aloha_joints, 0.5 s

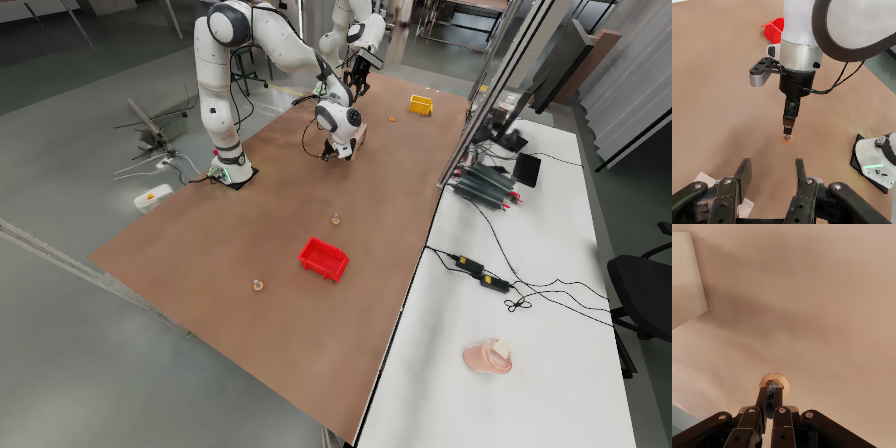R joints 47 16 -29 -125 32 109 -17, 383 -288 138, -49 24 -84, 18 -91 -37, 9. L joints -8 17 -49 -111 -34 156 25, 412 -91 353, 2 -72 -69, -75 -47 46, 44. Camera 853 -1147 882, -23 55 -80, 88 46 6
[-0.139, 0.305, -0.851, -1.934, -0.590, 2.717, 0.438, 0.51, 0.823, 0.272, -0.506, -2.182, 0.562, 1.907, -0.290, 0.11]

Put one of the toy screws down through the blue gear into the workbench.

[-0.128, 0.309, -0.888, -1.873, -0.629, 2.712, 0.445, 0.50, 0.681, 0.435, -0.485, -1.961, 0.722, 1.543, -0.248, 0.00]
